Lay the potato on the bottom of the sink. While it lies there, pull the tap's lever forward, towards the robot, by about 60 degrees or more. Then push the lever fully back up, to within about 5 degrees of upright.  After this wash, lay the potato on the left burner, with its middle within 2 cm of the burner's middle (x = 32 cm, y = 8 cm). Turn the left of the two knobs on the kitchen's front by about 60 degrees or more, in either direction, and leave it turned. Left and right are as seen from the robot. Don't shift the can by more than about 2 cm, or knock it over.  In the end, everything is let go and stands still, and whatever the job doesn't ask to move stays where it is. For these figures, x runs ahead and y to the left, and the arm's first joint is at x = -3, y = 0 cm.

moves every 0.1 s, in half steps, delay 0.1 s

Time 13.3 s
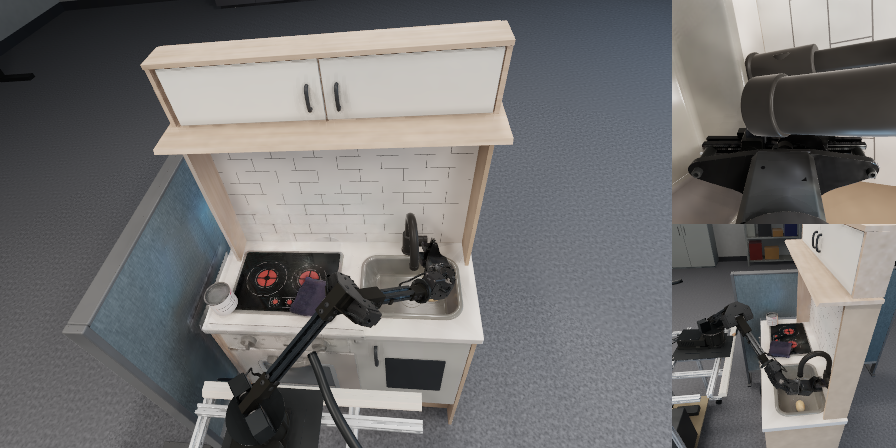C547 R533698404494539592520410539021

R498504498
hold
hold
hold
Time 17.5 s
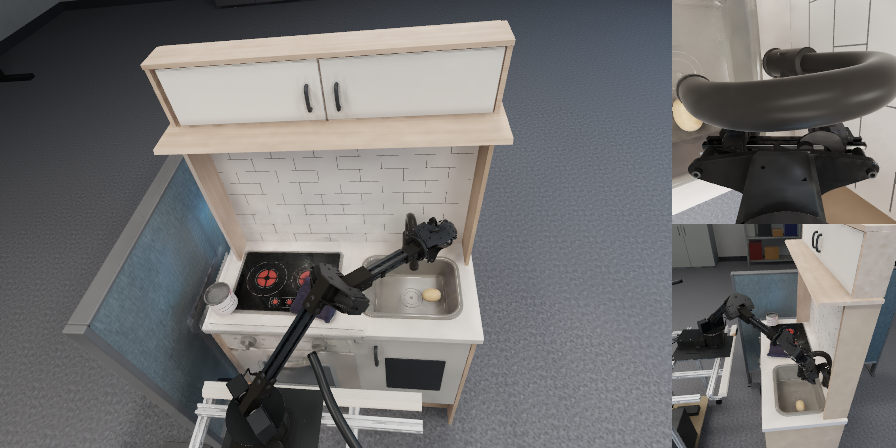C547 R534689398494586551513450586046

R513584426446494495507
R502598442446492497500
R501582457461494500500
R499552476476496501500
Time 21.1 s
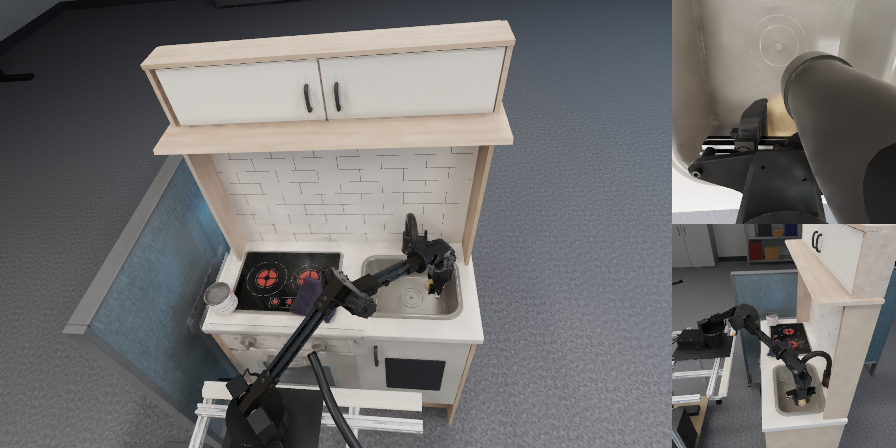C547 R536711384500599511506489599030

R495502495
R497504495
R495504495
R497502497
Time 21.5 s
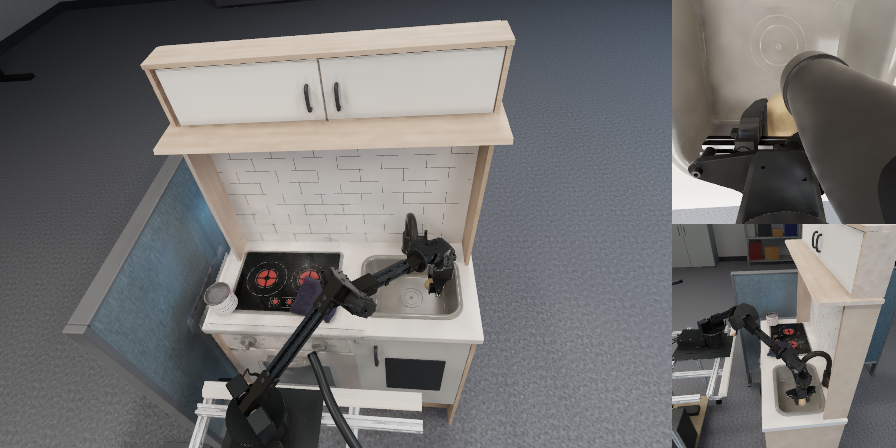C547 R536710384499599510506490599030

hold
hold
hold
R498460482502498500490
R497420466504496499490
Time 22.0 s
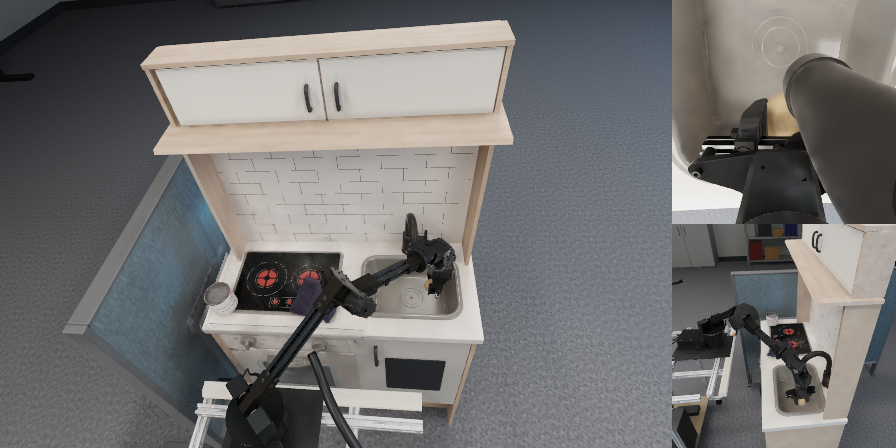C547 R535711383498600509506491599030

R492416436511484494490
R490426416518472490490
R450456439512468491490
R419466474508464490490
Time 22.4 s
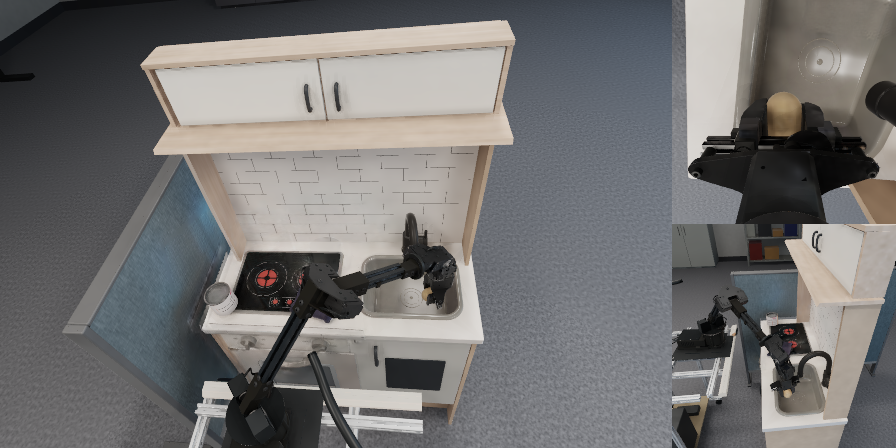C547 R531700369498599512490488599030

R398474510504460491490
R390478532502460491490
R386480539500458492490
R389482536498458492490
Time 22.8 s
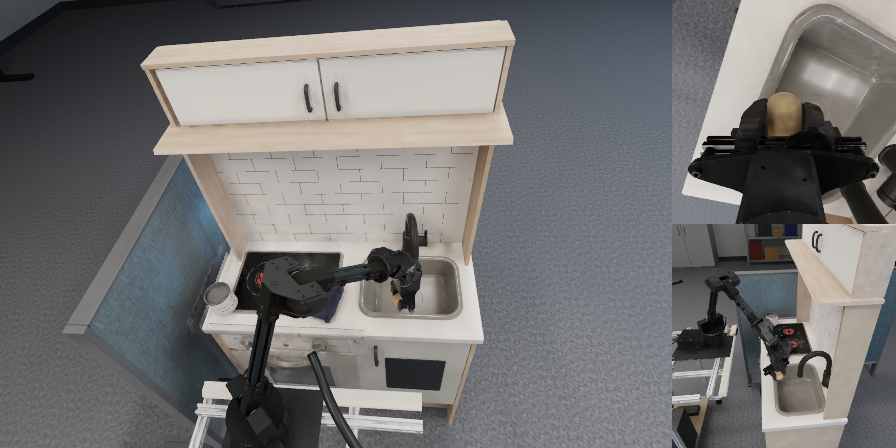C547 R511697368498599512466488593030

R391482538500456492490
R390484538501458494490
R392484541500458492490
R391486546501456494490
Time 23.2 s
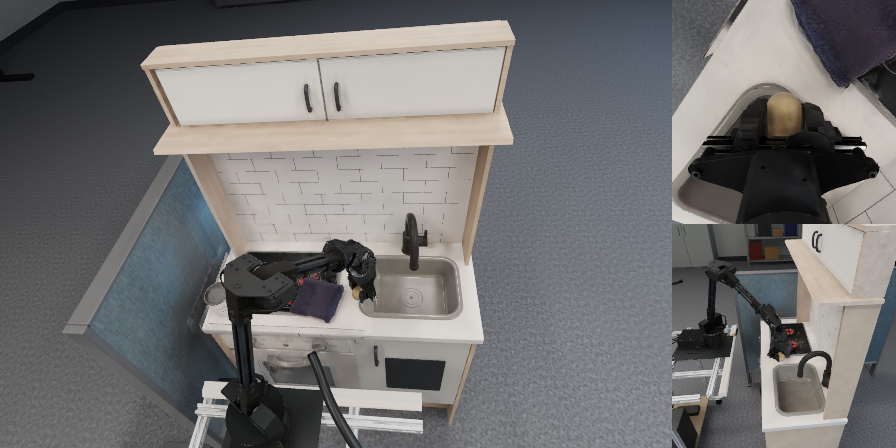C547 R490695373498600508441492580030

R390490548499458494490
R387492547499458496490
R387492547500458498490
R387492547499458496490
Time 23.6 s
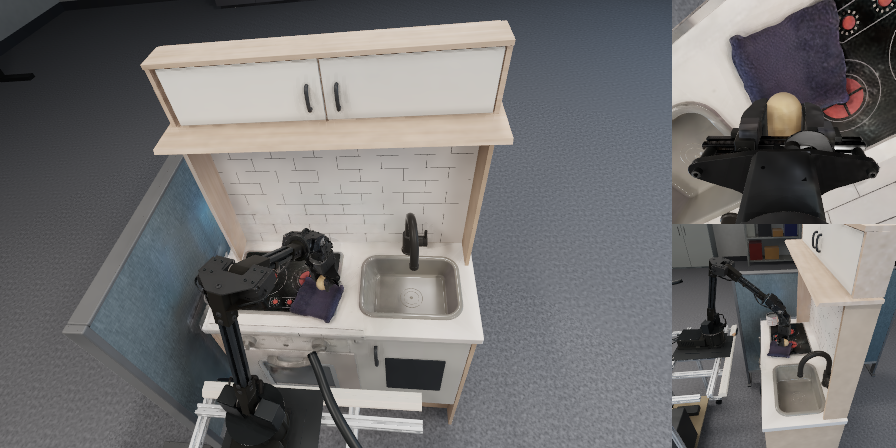C547 R469694381499600505420496560030

R385492547498458498490
R386494551498458498490
R390502548498460498490
R389508544498460500490
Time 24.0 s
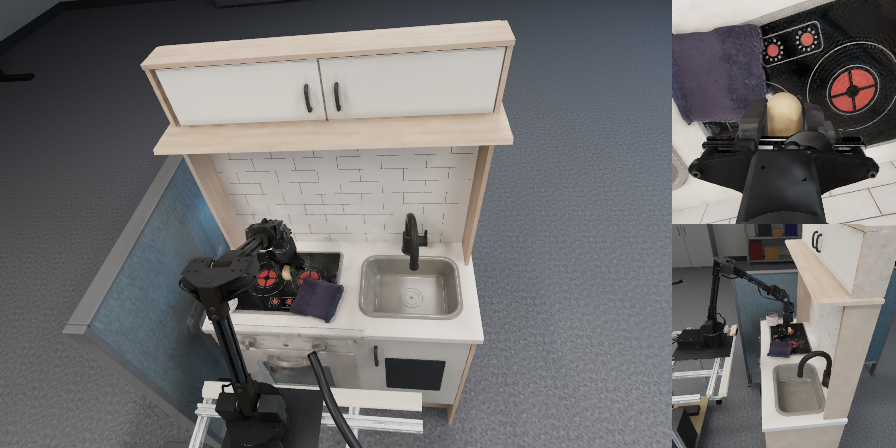C547 R448693390499600503407498536030

R414534537500472500490
R434560528500484500490
R467556517500494500490
R486536511
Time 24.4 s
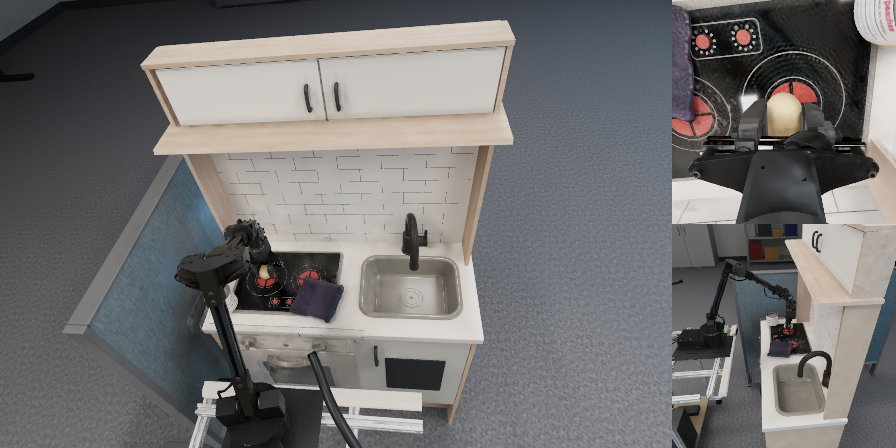C547 R434700395499600499402499521030

R494518509
R496512509
R496506509504500501528
R494502509504500501528
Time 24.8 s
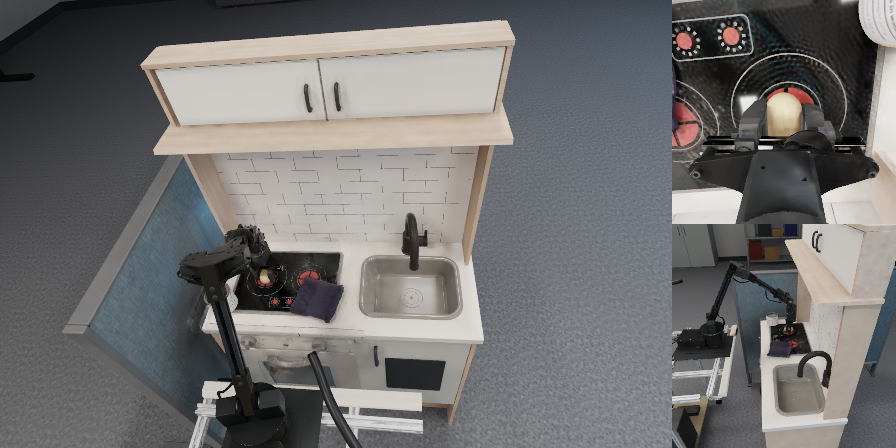C547 R433704395499600499402500520033

R493500508504500501519
R495500507
R495498507
R493498508
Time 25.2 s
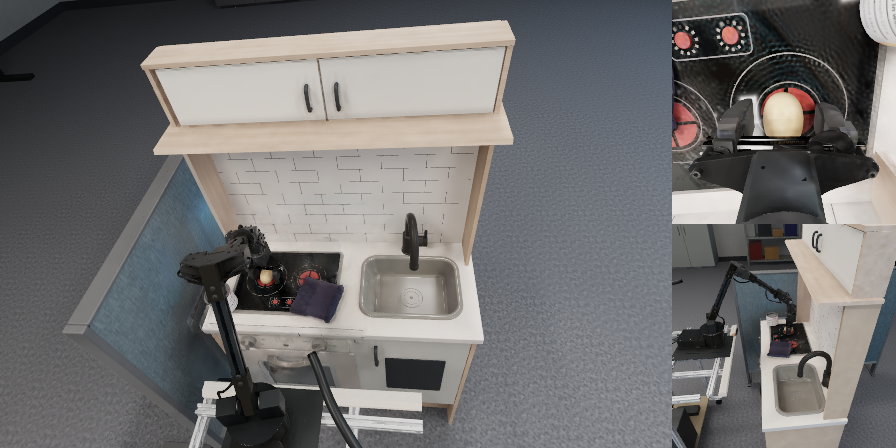C547 R433705395499600500402499520056

R495500505
R497498503
hold
hold
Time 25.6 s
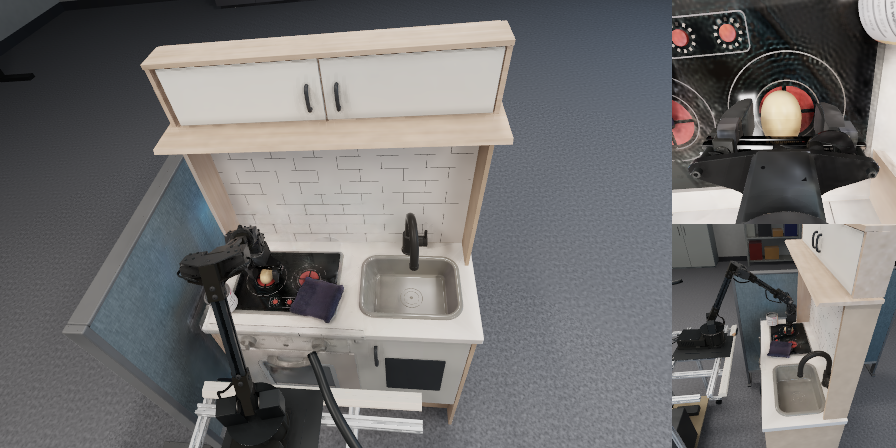C547 R433705396499600501402499520056

hold
R497454497
R496410491502498498500
R486418452511496494496
R476446417520494490500
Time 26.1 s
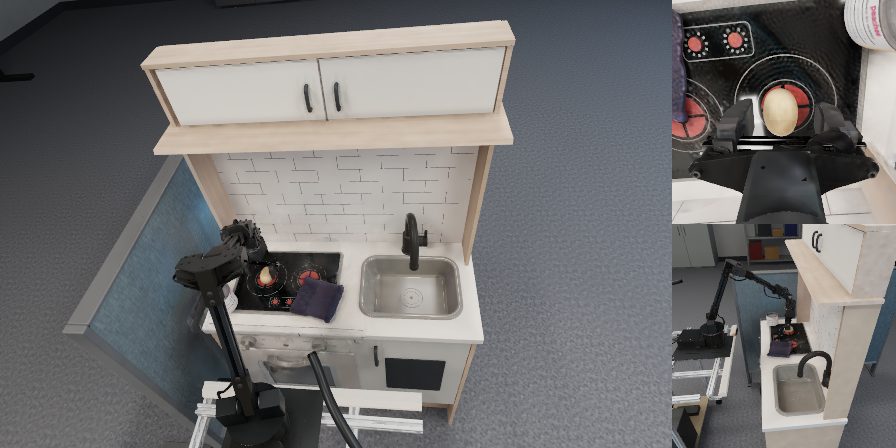C547 R432696394500600502402500521055

R468474390517490486492
R465482387517488486494
R464482387517486486492
R464482389517486486495
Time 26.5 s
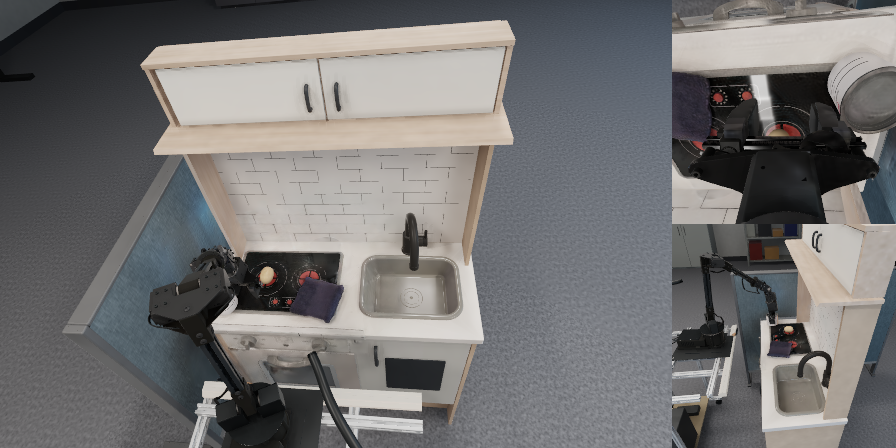C547 R426691374510598514402507519046

R465496393519486486492
R466512397519484486494
R477550429512484489494
R483578461507484494500
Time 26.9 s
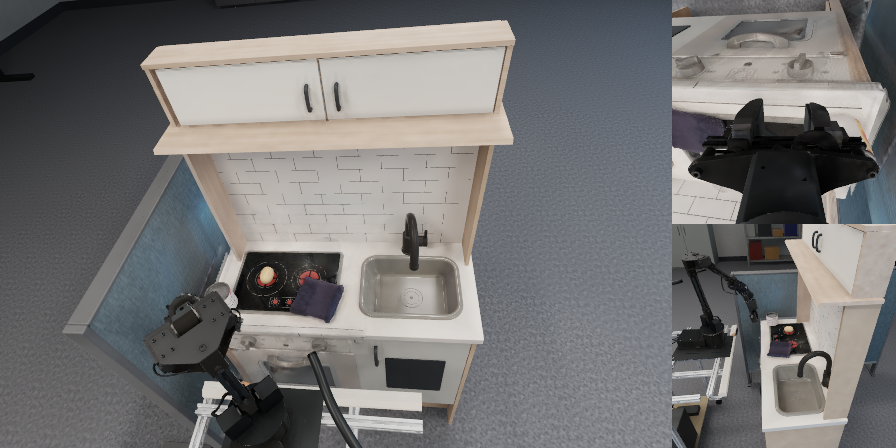C547 R420692355518594528402514517037

R501594484501492494500
R509600494496496493500
R512600499496498493500
R516600499496498493500
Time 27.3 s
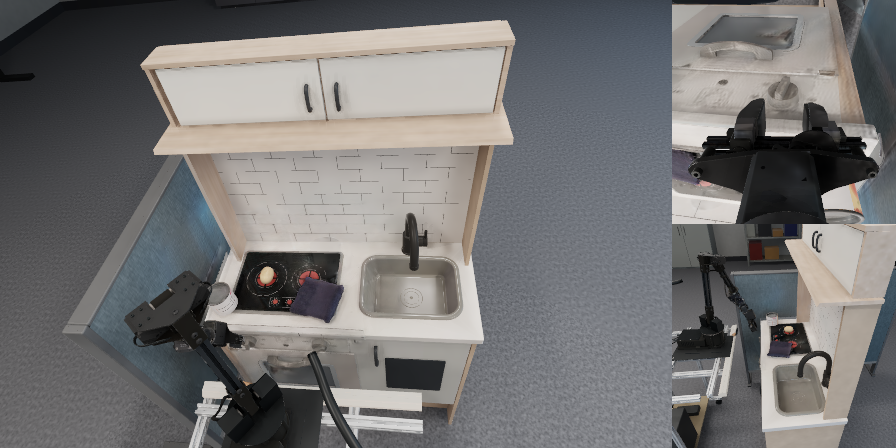C547 R417709354517592535402513513035

R515574495494498493500
R513550495494498493500
R505522503
R504508501
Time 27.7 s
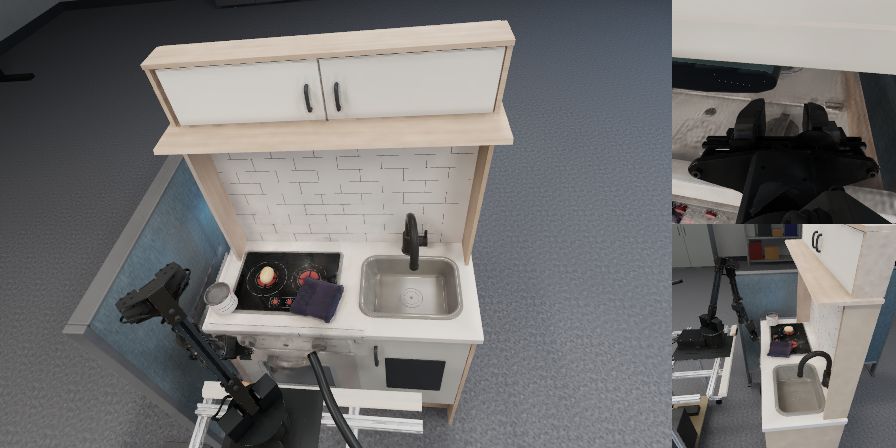C547 R419722353519592534402516511035

R504502501
R503500503
R505500503
R505500503
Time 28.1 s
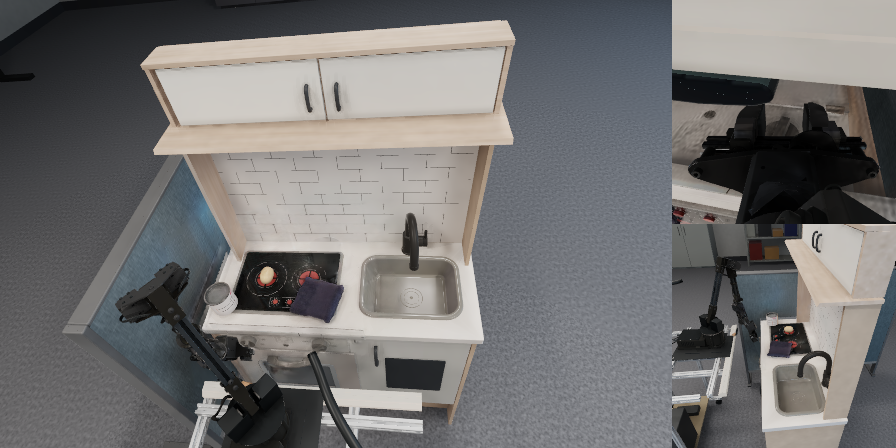C547 R419723353519592534402517511035

R505500503
hold
hold
hold
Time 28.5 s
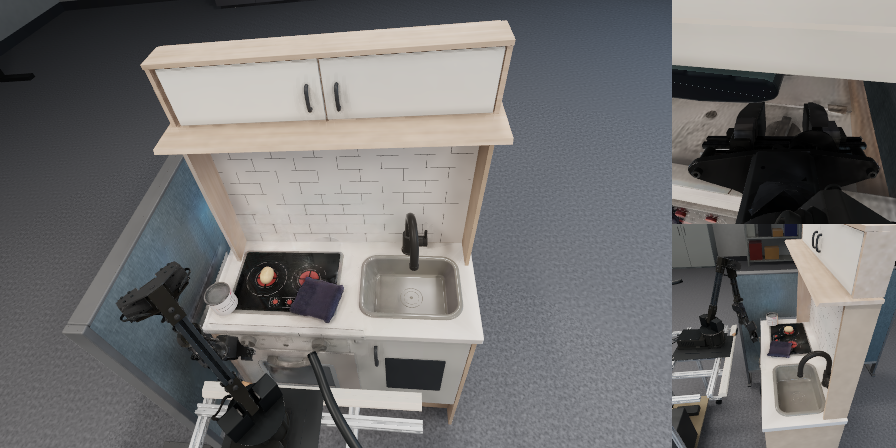C547 R419723353520592534402517512035

R502506508
R504510511
R507512513
R506510511
R504508509
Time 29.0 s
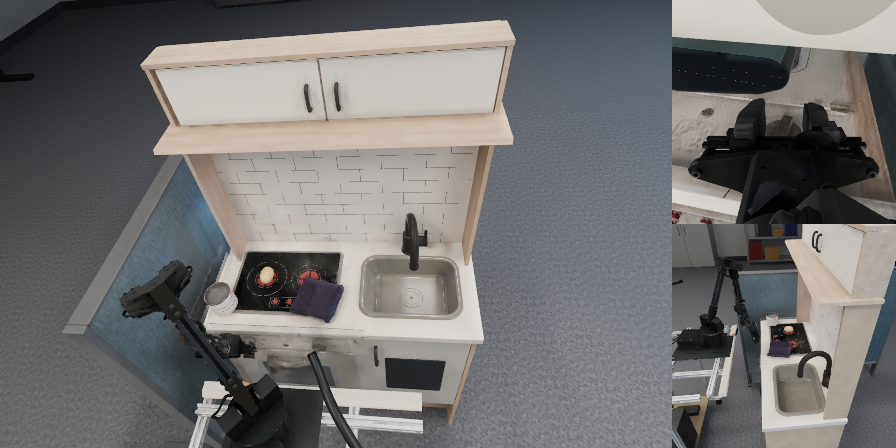C547 R420725355520592534402517510035

R504506507
R502504508
R501504504500502500465
R500502500500502502465
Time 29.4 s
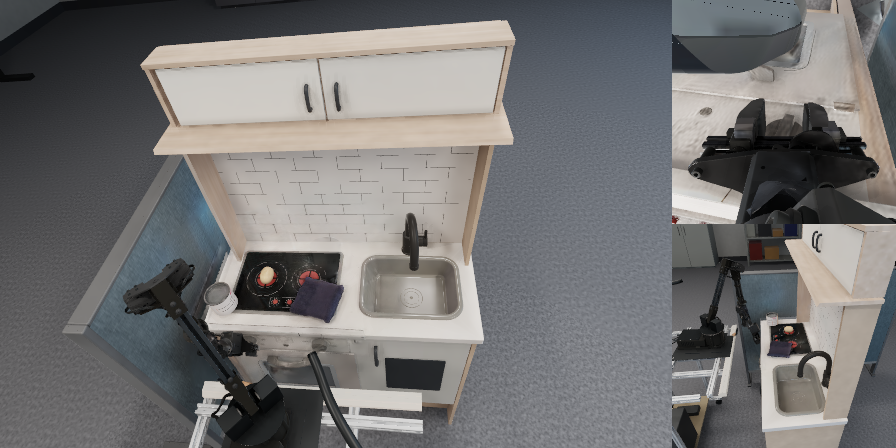C547 R421726356520592534402517511028

R498498502500500502479
R497498503500500500492
R499498504502500500492
R498498502502500500492
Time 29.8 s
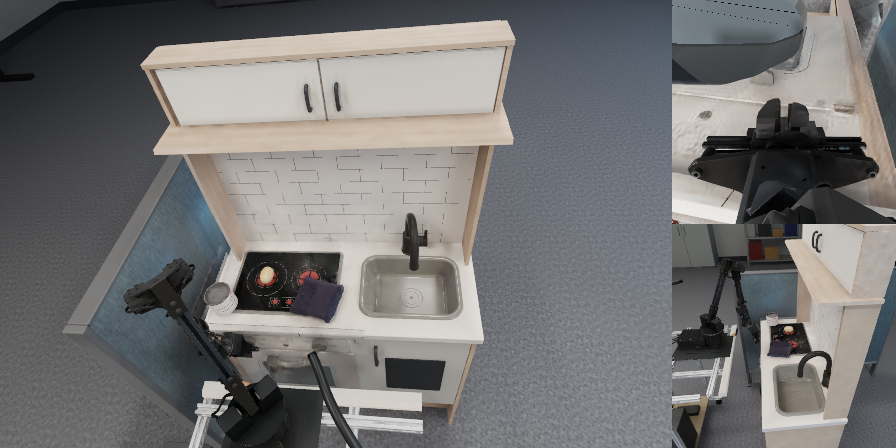C547 R421726356520592533402517511009

R500500502499502486492
R502498502498500470492
R502498502498500464492
R500498502498500464492
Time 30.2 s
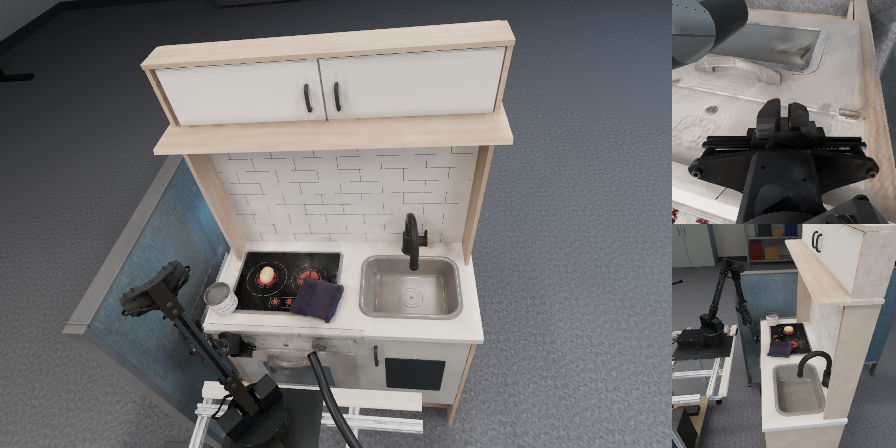C547 R421726356532590531405530511009

R498498502498498464492
R502498500496498462492
R500498500498500462492
R500498500498500462492
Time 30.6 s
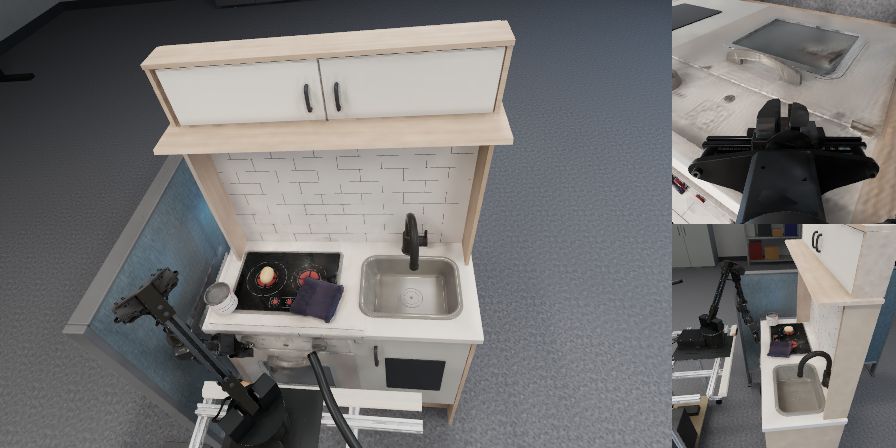C547 R422726356554579528416554509009

R500498500496500464492
R500498500496500464492
R500498500496498462492
R498498500496498464492
